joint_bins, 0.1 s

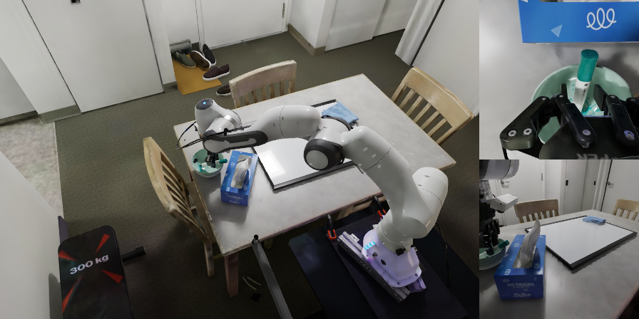R joints 31 64 11 -54 -12 113 -13, 612 466 69, -4 -6 -100, -80 59 0, 44. Camera -252 703 1210, 57 -24 -78, -38 -93 0

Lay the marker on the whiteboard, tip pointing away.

128 128 128 128 128 128 128 128
